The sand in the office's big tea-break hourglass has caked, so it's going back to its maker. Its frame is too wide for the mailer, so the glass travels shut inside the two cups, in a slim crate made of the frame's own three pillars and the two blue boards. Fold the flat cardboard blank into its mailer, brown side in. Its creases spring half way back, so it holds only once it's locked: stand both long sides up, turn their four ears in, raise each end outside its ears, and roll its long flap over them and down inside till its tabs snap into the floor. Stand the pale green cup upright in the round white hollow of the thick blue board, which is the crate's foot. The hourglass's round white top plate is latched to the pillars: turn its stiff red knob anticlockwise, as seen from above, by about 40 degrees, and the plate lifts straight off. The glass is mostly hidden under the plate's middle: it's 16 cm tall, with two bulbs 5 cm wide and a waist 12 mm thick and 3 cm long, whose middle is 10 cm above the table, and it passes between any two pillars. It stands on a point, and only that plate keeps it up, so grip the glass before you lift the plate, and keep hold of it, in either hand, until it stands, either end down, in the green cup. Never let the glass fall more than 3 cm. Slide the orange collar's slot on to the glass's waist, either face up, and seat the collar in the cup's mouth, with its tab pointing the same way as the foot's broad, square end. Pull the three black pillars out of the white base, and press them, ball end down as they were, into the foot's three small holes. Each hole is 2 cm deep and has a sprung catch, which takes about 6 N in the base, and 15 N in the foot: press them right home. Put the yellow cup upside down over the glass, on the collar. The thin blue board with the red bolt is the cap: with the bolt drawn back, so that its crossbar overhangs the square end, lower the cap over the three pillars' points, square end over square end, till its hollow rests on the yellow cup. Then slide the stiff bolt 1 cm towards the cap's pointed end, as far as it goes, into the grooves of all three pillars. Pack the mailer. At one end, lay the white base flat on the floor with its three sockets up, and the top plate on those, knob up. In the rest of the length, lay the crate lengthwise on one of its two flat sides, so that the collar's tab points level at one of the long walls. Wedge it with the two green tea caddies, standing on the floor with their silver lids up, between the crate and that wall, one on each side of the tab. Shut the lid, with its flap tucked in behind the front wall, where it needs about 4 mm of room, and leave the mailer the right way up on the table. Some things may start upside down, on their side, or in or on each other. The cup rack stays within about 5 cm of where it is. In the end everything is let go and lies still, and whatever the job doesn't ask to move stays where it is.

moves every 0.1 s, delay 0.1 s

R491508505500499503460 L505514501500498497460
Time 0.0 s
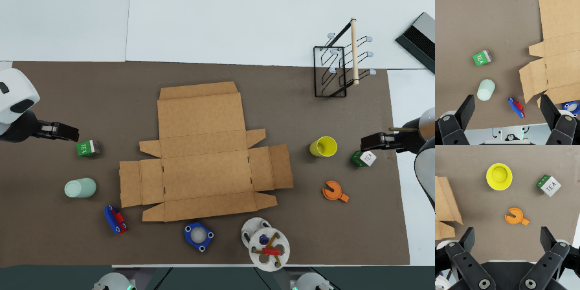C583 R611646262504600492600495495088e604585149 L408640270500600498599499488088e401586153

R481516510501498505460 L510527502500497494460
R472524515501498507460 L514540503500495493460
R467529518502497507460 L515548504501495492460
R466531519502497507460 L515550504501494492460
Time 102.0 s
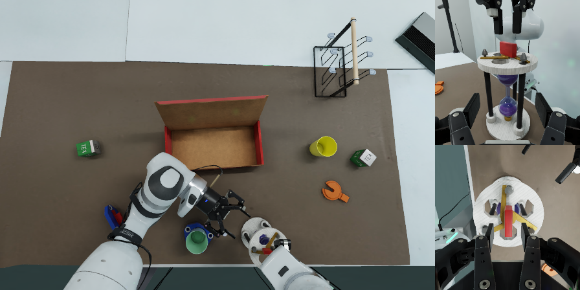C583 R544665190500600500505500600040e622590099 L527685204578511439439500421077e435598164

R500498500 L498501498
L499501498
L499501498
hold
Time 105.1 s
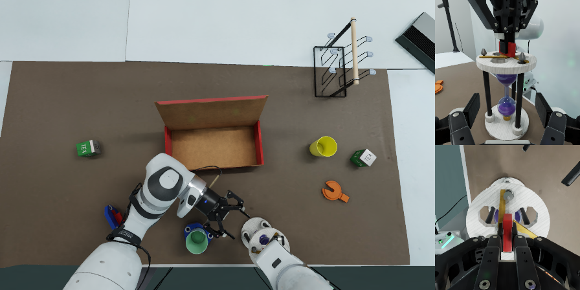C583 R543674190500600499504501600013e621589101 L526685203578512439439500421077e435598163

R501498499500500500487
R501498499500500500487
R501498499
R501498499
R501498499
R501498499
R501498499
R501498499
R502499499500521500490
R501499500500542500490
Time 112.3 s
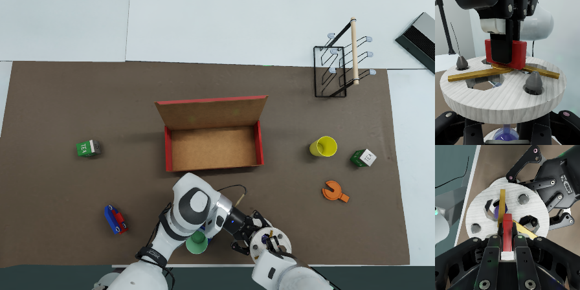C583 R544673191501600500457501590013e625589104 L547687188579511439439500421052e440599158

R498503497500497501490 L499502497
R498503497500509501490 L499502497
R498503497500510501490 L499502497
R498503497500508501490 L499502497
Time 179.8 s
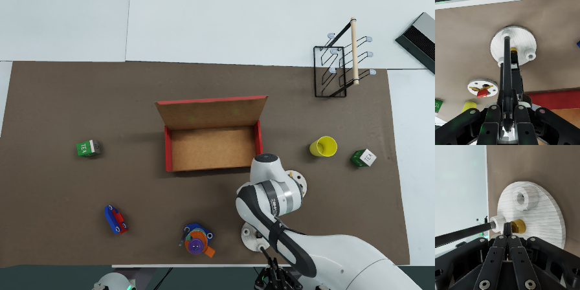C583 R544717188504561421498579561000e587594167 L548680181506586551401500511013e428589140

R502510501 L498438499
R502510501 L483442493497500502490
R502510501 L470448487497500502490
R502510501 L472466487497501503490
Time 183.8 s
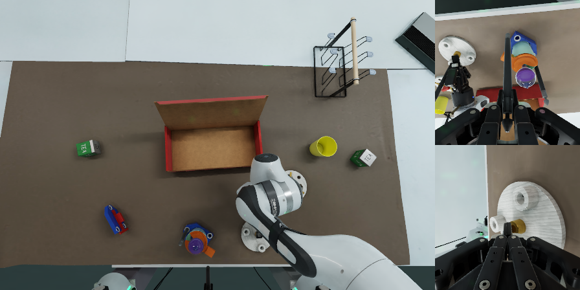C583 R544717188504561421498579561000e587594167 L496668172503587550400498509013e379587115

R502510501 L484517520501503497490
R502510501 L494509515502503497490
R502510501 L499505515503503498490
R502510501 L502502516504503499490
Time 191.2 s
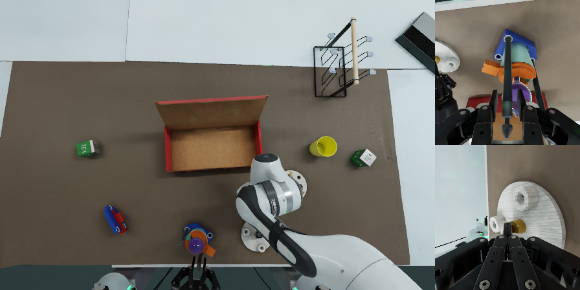C583 R544717188504561421498579561000e587594167 L491686181507586551401501512030e380587115

R502510501 L500498499
R502510501 L499488494
R502510501 L499479489
R502510501 L498466481
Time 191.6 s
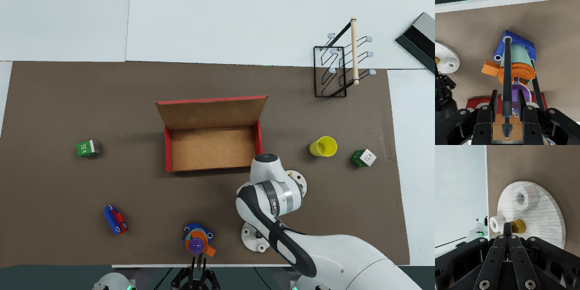C583 R544717188504561421498579561000e587594167 L492684180506587550401500512030e379587115

R502510501 L496455475
R502510501 L506445477502504499506
R502510501 L516439480502509498506
R502510501 L527449491502510498506
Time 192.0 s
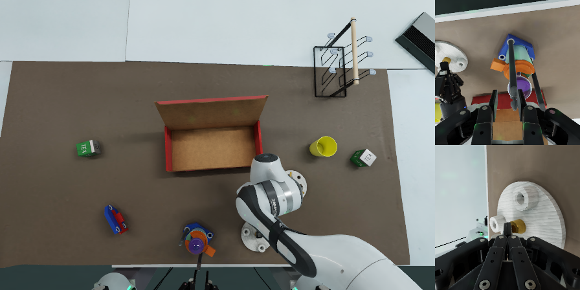C583 R544717188504561421498579561000e587594167 L495672173507587549401500515036e377588116

R502510501 L533463500502510499500
R502510501 L537475506501509500500
R502510501 L542487511500509501500
R502510501 L548493516500509501500
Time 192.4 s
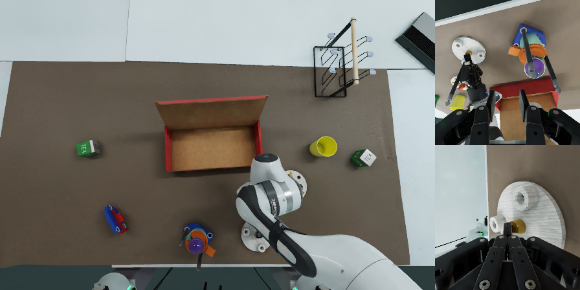C583 R544717188504561421498579561000e587594167 L504661172514586549403501526036e379587118

R502510501 L552496520500509500500
R502510501 L554498524501509500500
R502510501 L554499527502510500500
R502510501 L552498529503510500500
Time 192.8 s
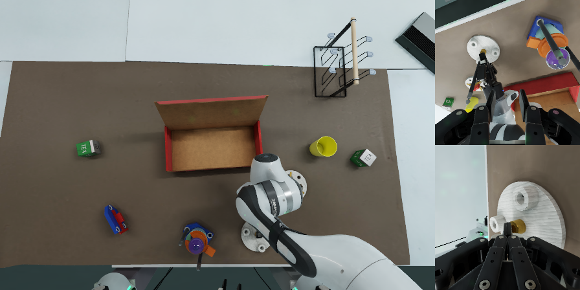C583 R544717188504561421498579561000e587594167 L518660175517588545406501535036e390584123

R502510501 L551500530503510500500
R502510501 L551502531503510499500
R502510501 L550504531504510499500
R502510501 L548509532504510499500
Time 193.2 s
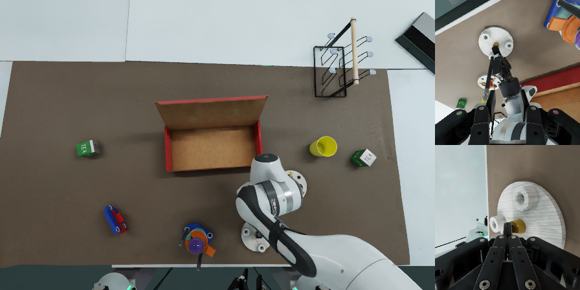C583 R544717188504561421498579561000e587594167 L532662181522588542410501544036e402583129

R502510501 L547513532504510499500
R502510501 L545515531504510499500
R502510501 L541521531504511499500
R502510501 L536525531504512499500
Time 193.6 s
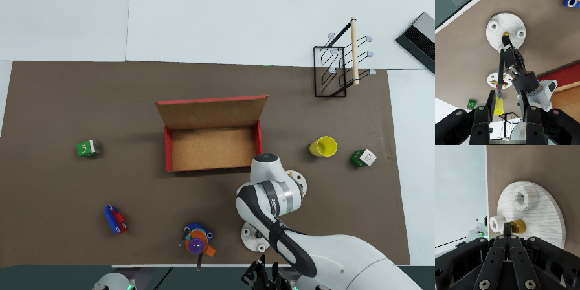C583 R544717188504561421498579561000e587594167 L543667188525588540415501553036e413584135

R502510501 L526519525504510499500
R502510501 L520519522504506499500
R502510501 L515516519504504499500
R502510501 L513515517504502498500
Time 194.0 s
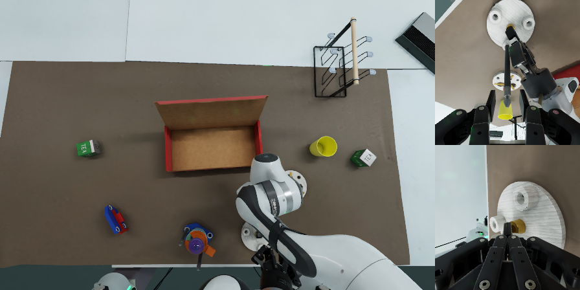C583 R544717188504561421498579561000e587594167 L549676193527589537419500558036e421586140

R502510501 L512513516504502498500
R502510501 L511511516504501498500
R502510501 L510509514504501498500
R502510501 L510507513504501498500
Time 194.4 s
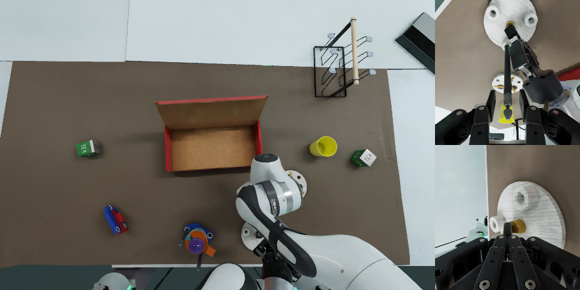C583 R544717188504561421498579561000e587594167 L551681196527589537420500560036e424587142

R502510501 L509505512503500497500
R502510501 L509504511503500497500
R502510501 L508504511503500497500
R502510501 L508503510504500497500
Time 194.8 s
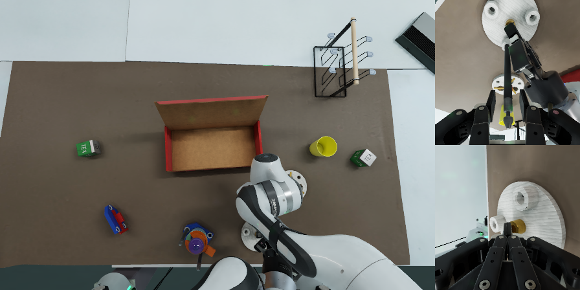C583 R544717188504561421498579561000e587594167 L552683197528589537420500560036e426588143

R502510501 L507501510504500497500
R502510501 L507500509504500497500
R502510501 L506499508503500497500
R502510501 L506498507503500497500
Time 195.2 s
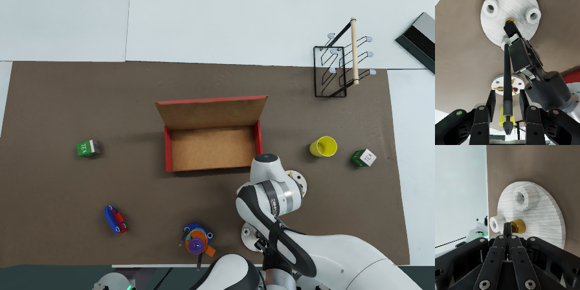C583 R544717188504561421498579561000e587594167 L553685198528588537420500560036e427589144

R502510501 L505497507503499497500
R502510501 L505497507503499497500
R502510501 L505497507503500497500
R502510501 L505497507503500498500
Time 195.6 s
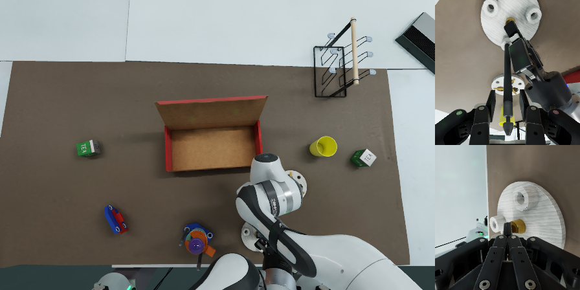C583 R544717188504561421498579561000e587594167 L553685198528588538420500560036e427589144

R502510501 L504498506503500498500
R502510501 L503498504
R502510501 L502499501
R502510501
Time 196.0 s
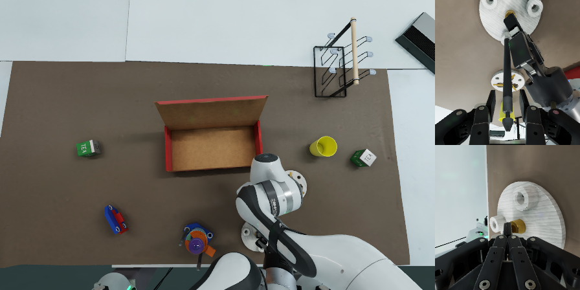C583 R544717188504561421498579561000e587594167 L554684200530587540420500560036e428589144

R502510501
R502510501
R502510501
R502510501 L500500500500500500464
R502510501 L500500500500500500464
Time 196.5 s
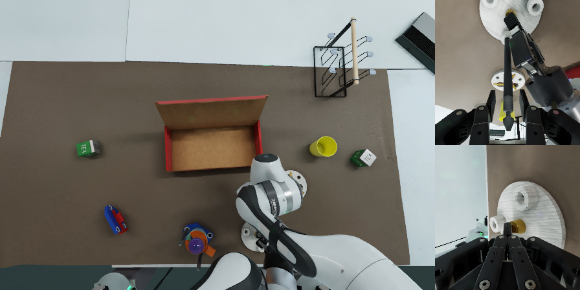C583 R544717188504561421498579561000e587594167 L554684200530587540420500560035e428589145

R502510501 L500500500500500500465
R502510501 L500500500500500500481
R502510501 L500500500500500500488
R502510501 L500500500500500500488
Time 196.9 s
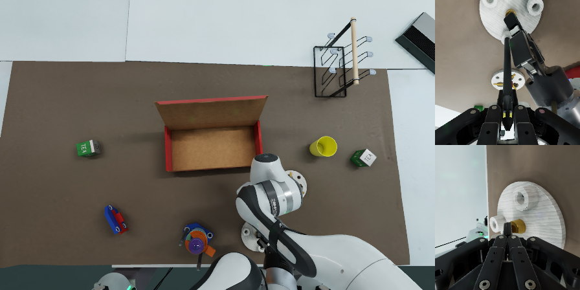C583 R544717188504561421498579561000e587594167 L554684200530587540420500560013e428589144

R502510501 L500500500500500500488
R502510501
R502510501
R502510501
R502510501
R502510501
R502510501
R502510501 L500496500
R502510501 L500492500
R502510501 L500485500
R502510501 L500478500
R502510501 L500466500
R502510501 L499455499
R502510500 L498443497
R502510500 L495437495
R502510500 L488439476
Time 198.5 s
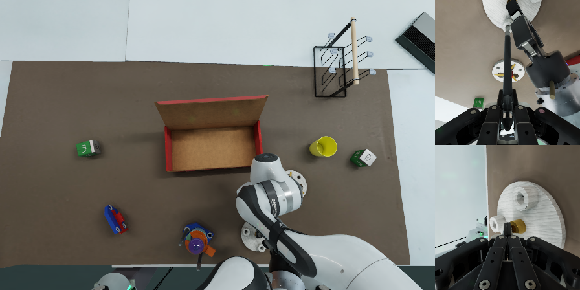C583 R544717188504561421498579561000e587594167 L557672202531585542419500559013e426588143

R502510500 L483444458497501502490
R502510500 L468462455497501503490
R502510500 L454478461497501503490
R502510500 L442491471497501502490
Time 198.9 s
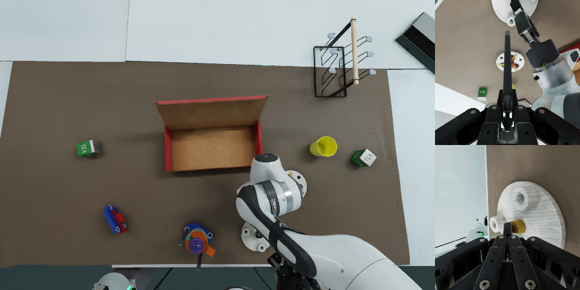C583 R544717188504561421498579561000e587594167 L554657195531585543419500559013e419586139

R502510500 L447500479496501502490
R502510500 L443506484496502502490
R502510500 L442510489497502501490
R502510500 L441512492497502501490
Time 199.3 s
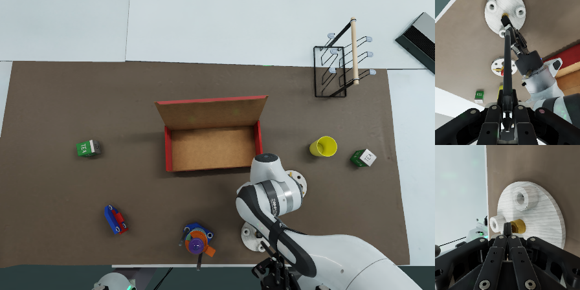C583 R544717188504561421498579561000e587594167 L543658193529586543419498559013e410584134

R502510500 L447511491497502500490
R502510500 L451510491497502500490
R502510500 L457508490497502499490
R502510500 L461508490497502499490
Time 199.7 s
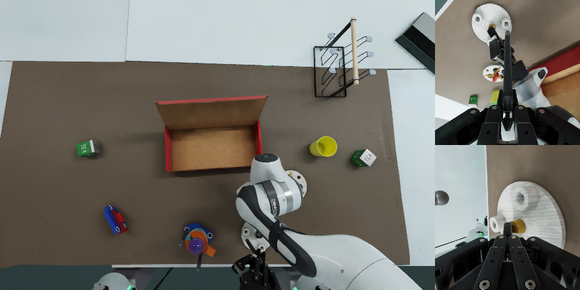C583 R544717188504561421498579561000e587594167 L532661193529586543419498559013e402583131

R502510500 L466507490497502499490
R502510500 L469506491497502500490
R502510500 L473505491497502500490
R502510500 L475503491497502499490
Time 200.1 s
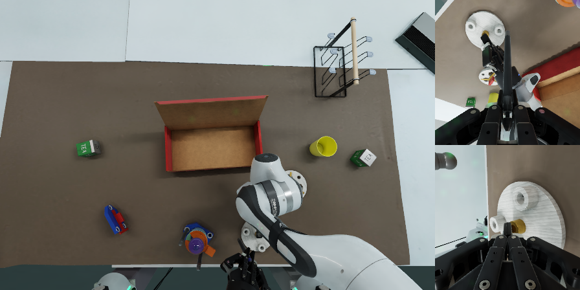C583 R544717188504561421498579561000e587594167 L526664193528586543419498559013e398583129

R502510500 L476503491497502499490
R502510500 L476503491497502499490
R502510500 L476503492497501499490
R502510500 L479501491497501499490
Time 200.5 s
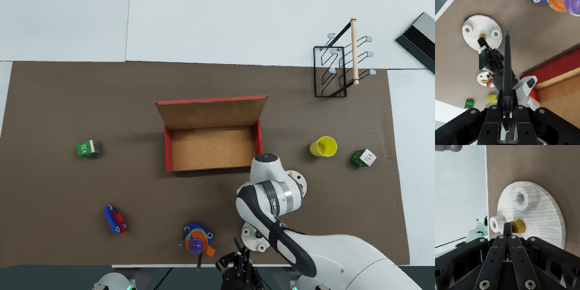C583 R544717188504561421498579561000e587594167 L524665194529586542419498559013e396583128

R502510500 L482500491497502499490
R502510500 L484499491497502499490
R502510500 L485499491498502499490
R502510500 L486499491498502499490
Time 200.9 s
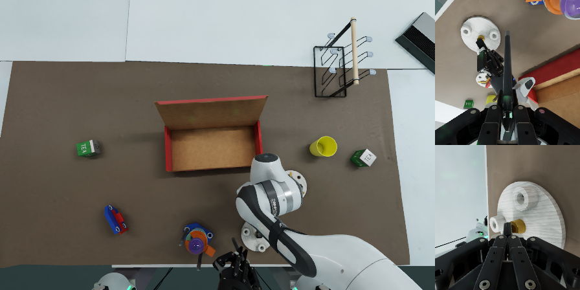C583 R544717188504561421498579561000e587594167 L523665194529586542419498559013e394583127

R502510500 L486499491
R502510500 L487498492
R502510500 L490496495
R502510500 L494497497
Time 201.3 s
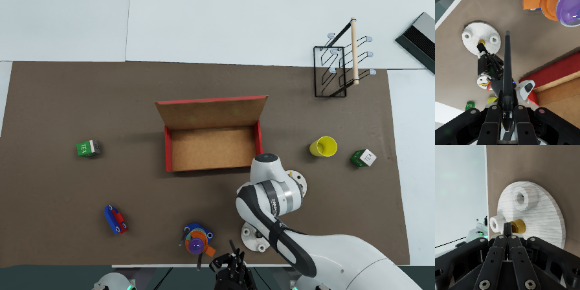C583 R544717188504561421498579561000e587594167 L519665192530587540420499560013e392583126

R502510500 L498498499
R502510500
R502510500 L504502501
R502510500 L504502501
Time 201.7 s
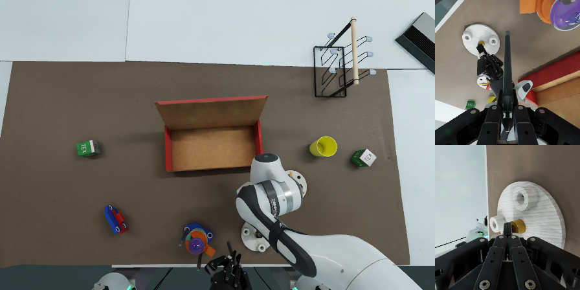C583 R544717188504561421498579561000e587594167 L518664191530586540420500560013e389584125

R502510500 L504502501
R502510500 L504502501
R502510500 L504502501
R502510500 L504502501
R502510500 L504502501
R502510500 L504502501
R502510500 L504501501
R502510500 L503500501
R502510500 L503499501
R502510500 L502498501
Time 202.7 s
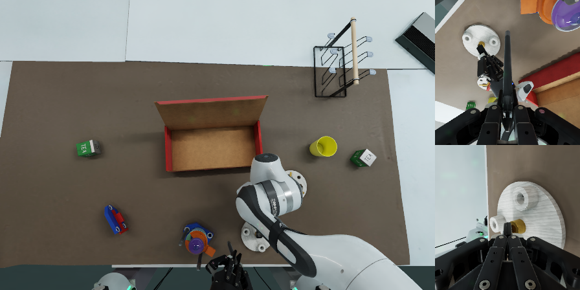C583 R544717188504561421498579561000e587594167 L519665191530586540420500560013e390584125

R502510500 L502498501
R502510500
R502510500
R502510500
